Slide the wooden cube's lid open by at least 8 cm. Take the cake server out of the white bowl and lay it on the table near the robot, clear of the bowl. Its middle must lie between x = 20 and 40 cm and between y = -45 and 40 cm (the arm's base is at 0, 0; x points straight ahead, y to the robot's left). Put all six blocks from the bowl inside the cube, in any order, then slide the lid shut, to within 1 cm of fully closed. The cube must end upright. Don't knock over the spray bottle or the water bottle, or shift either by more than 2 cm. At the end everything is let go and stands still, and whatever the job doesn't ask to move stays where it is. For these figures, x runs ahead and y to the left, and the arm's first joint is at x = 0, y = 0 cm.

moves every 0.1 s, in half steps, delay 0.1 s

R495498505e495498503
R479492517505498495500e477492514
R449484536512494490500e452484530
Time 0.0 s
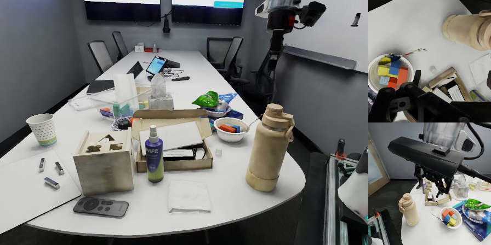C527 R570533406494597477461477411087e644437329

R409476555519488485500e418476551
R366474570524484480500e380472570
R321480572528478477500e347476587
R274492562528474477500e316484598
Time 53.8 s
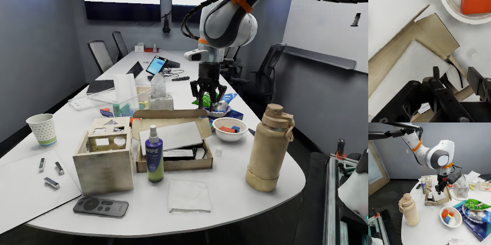C527 R525573423499600497583499444043e599439361

R663546565501496492500
R650548561501494492500
R615540540501494492500
R583534525501494494500
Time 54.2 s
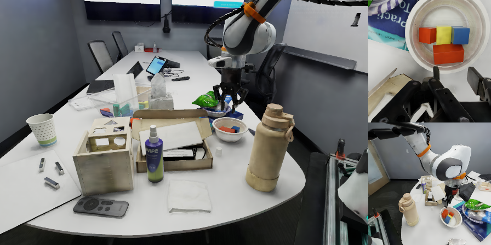C527 R549579435502600496582496443043e602439364

R547522508501492496500
R527514499501492496500
R517508493502492498500
R516506493502492498500
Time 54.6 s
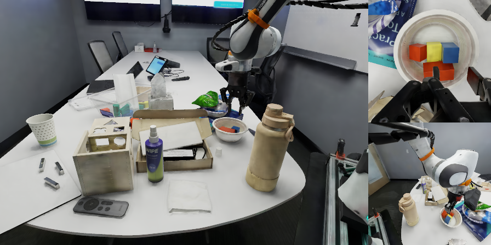C527 R555582438503600496582495443043e603440366

R516504493502494498500
R516504493500494498500
R513502494
R509500495
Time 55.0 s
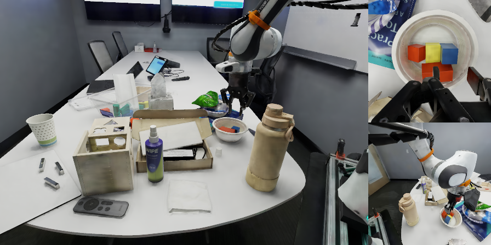C527 R556583437504600496583495444043e603440366

R505498497
R501496496
R498494498
R500494498
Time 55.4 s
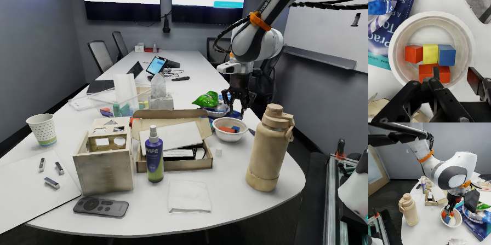C527 R557584437504600496583494445043e603440366

R500496498
hold
hold
hold
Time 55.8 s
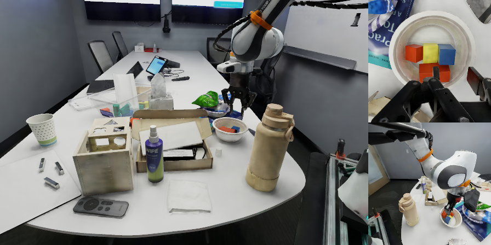C527 R557583437504600497583495445043e604440366

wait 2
R500514500498500498500
R500528502497498495500
R500558502497498493500
R499584504495500493500
R497594506497502495500
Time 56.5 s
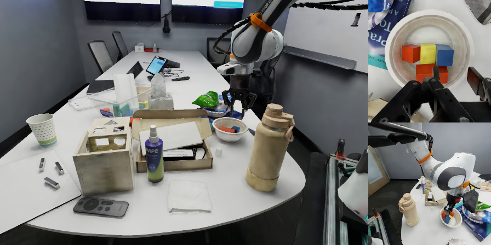C527 R558586436506600496584493447043e603441367

R497594508
R496582511
R498568514
R495548515
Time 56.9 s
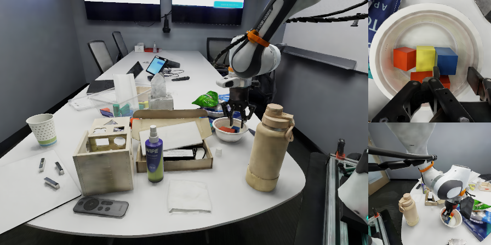C527 R559597434507600494585491448043e600445374

R495530515
R495520515
R495514515
R495512515502504498460
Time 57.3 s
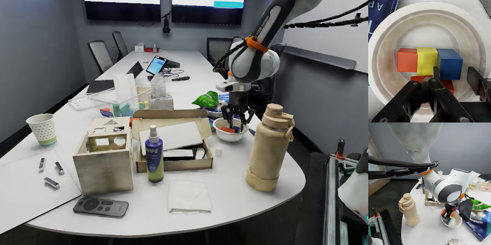C527 R559600434507600494585491447043e599447377

R496512513503504496460
R496512511500502498460
R495512505500502498470
R498512502498500498472
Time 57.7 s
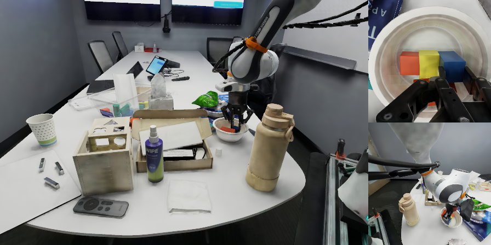C527 R558600436507600495584491446029e598447377

R498510500498500498472
R500510498498500500472
R501510496
R501510496
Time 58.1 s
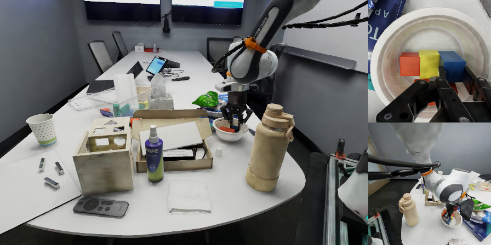C527 R558601436507600496584491446029e598447377

R501510496
R501510496
R501510496
R501510496
R501510496
R501510496
R501510496
R501510496
R501510496
R501510496
R501510496
R501510496
R501510496
R501510496
R501510496
R501496496
R501480494
R501448494
R503414492
R502362490
R500318486
R480294484
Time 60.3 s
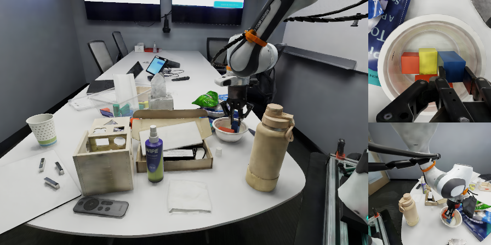C527 R558592438509600496583490445029e600444373

R464286486498496502490
R424326491500494500490
R389370497500494500490
R349428490498496498490
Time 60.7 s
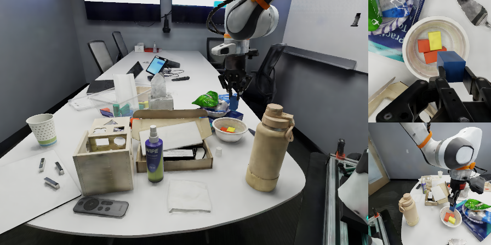C527 R551565440509600499584491446029e605438360

R326468486499496496490
R319492468499496494490
R317502454499494492490
R327502431500496490490
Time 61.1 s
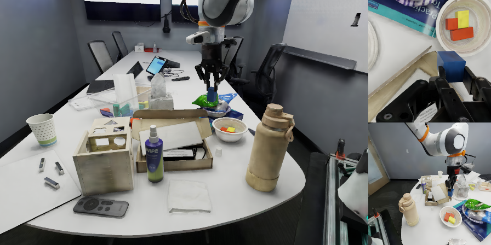C527 R526558437510599501585492448029e598440362

R334496416502496490490
R345490400504496490490
R353486389504496490490
R363484380504496489490
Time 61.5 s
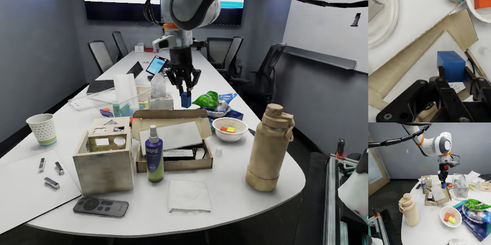C527 R500560424514599504586490450029e586446366

R367484377504496489490
R368486375504496490490
R368486373504496490490
R368486373504496490490
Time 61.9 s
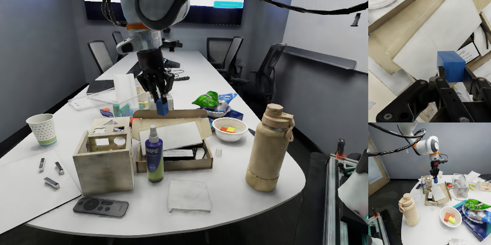C527 R479560404518598508587488452029e575452364

R366486373504496490490
R372486382504496490490
R379486391504496490490
R406486421501498492490
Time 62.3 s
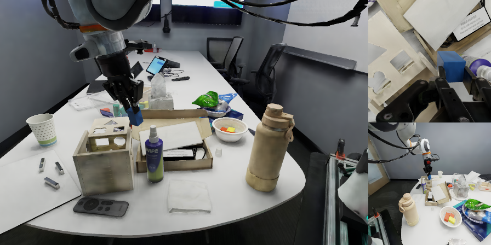C527 R461560384521597513588487454029e562462360

R428486445
R458484474
R479480494
R492476501
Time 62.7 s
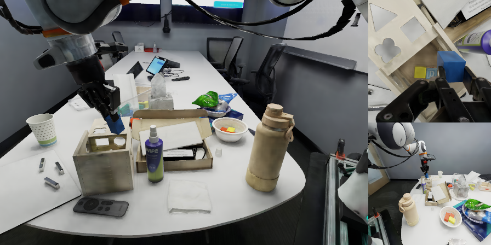C527 R450561375523596514588486455029e552473356

R500474500
R503474496
R505474495
R503478494
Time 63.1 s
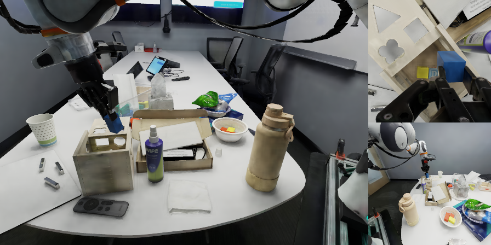C527 R449560376523596514587485454029e551475356

R503486492
R503492492
R503498494
hold
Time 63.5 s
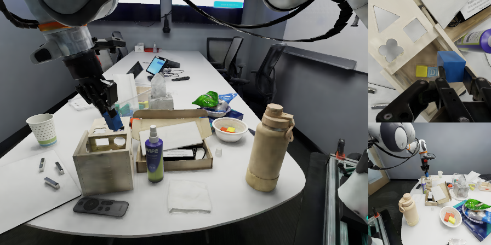C527 R449558375524596513587485454029e551475356

hold
hold
hold
R502502500501506504490
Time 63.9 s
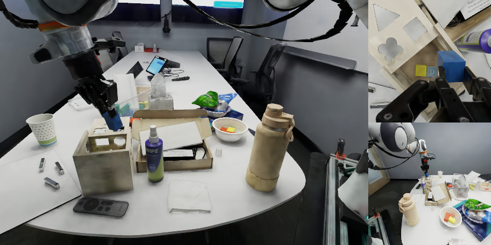C527 R449558375524596513588484455029e551475356

R500506502505510509490
R497522504511520518490
R495536505518530527490
R503570507516526523490
R510598510513518517490
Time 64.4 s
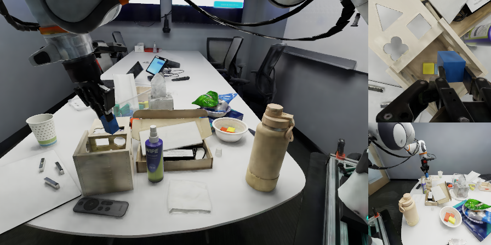C527 R447562374517597514585492448029e552473356

R512618512510510510490
R510628514507506505490
R504618513507506505490
R496608511505504505490
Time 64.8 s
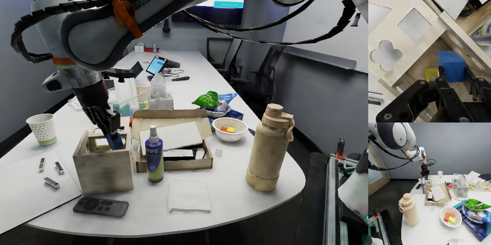C527 R449578374515597516583496444029e552473357

R494586509505504505490
R492568509505504507490
R490552508507504507490
R492544509507504507490
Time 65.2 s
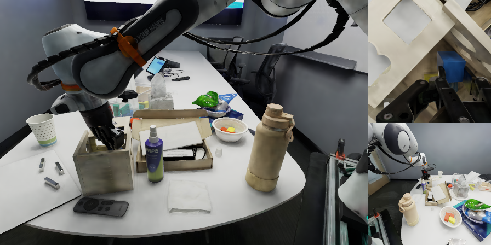C527 R450590374515598516582496443029e550478358

R492530509507502505490
R495522507507502505490
R495514507507502505490
R493510507507502505490
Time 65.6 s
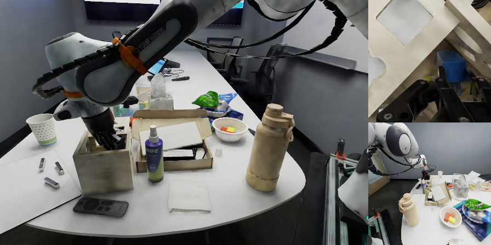C527 R450594374515598516582496443029e549480358

R495510507505502505514
R495510507505502505508
R495510507505502505508
R495508507505502505500
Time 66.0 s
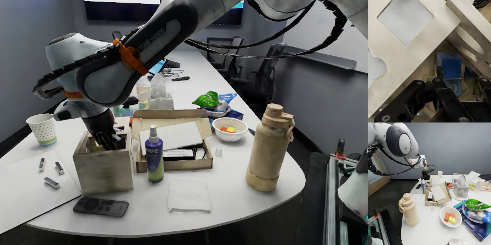C527 R449594375514598516582497443036e549480358

R497506504
hold
hold
hold
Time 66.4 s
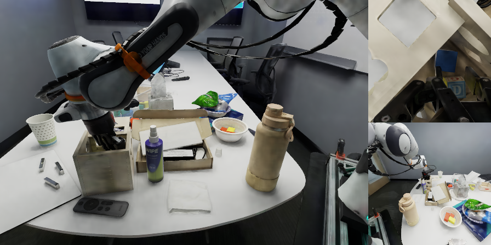C527 R449595375513598518582500442037e549480358

hold
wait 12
R504486501
R504472499
R506440499
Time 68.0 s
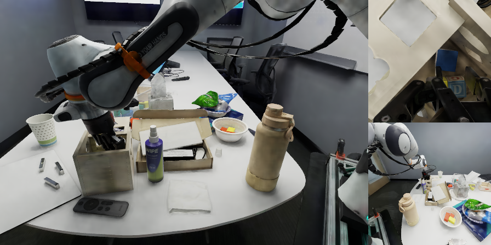C527 R448595375512598518582501442037e549479358

R508414499
R514374498
R519346495
R541350507492498497500
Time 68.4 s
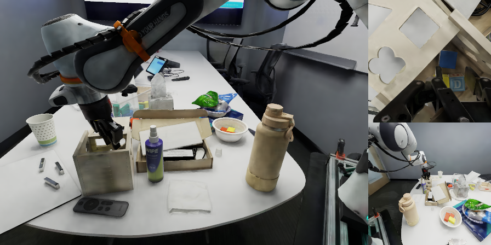C527 R448582377511597521581503442037e552473357

R563366523490498496500
R604420555486496498500
R635464576484496499500
R655498588484494501500
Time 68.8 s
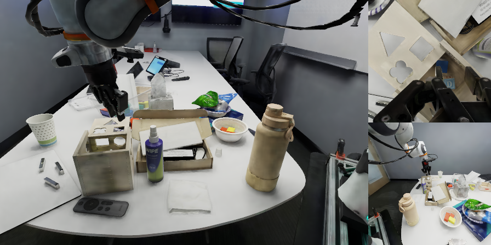C527 R455562384511597521581503442037e561462357

R661514591485494503500
R664518586485492505500
R660514581486492508500
R656512580486492510500
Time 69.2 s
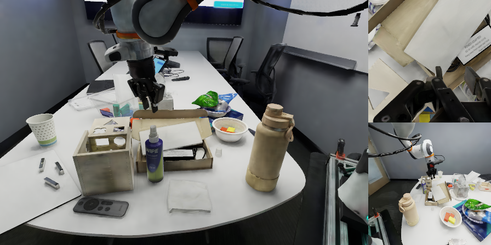C527 R477564402510598516582501443037e576451361

R654510582488492510500
R652512583488492510500
R650514583490492510500
R646520580490492510500
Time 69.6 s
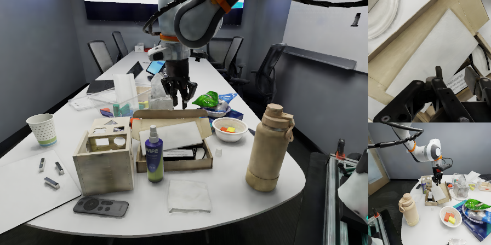C527 R501567417507599512583501444037e588444362

R644524580490492510500
R643528578490492510509
R641532577490492510509
R639538575492492513507
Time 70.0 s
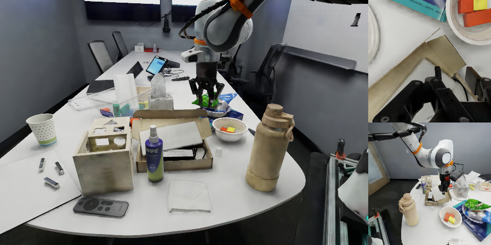C527 R526572431504600508584501446043e597440363

R637542575492492513500
R626544567492494511500
R613542560494494511500
R578534544494494509500
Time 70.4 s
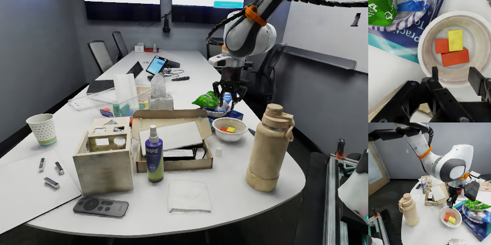C527 R549579443500600504585502447046e603440365

R547530531497494508500
R513520519497494506500
R492514511499494506500
R484510509499494506500
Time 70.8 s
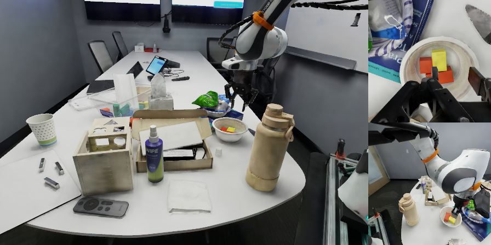C527 R560582446499600503585502447046e605440367

R482508509499496506500
R482508509497496506500
R482506509497496506500
R484506509
